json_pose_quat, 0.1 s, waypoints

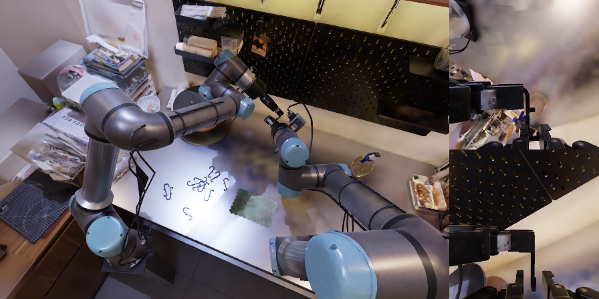R 459 -188 275, 83 5 -55, -33 -76 -56, 23. L 500 -207 296, -32 -76 -57, 84 5 -54, 15. Camera -192 -24 1038, 56 3 -83, 6 -100 0
{"right": {"position": [0.459, -0.188, 0.275], "rotation": [0.185, -0.831, 0.294, -0.434], "gripper": 0.023}, "left": {"position": [0.500, -0.207, 0.296], "rotation": [0.107, 0.521, 0.716, -0.453], "gripper": 0.015}}

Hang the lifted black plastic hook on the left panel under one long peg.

{"right": {"position": [0.462, -0.188, 0.273], "rotation": [0.184, -0.829, 0.294, -0.439], "gripper": 0.024}, "left": {"position": [0.500, -0.206, 0.296], "rotation": [0.107, 0.518, 0.718, -0.451], "gripper": 0.000}}
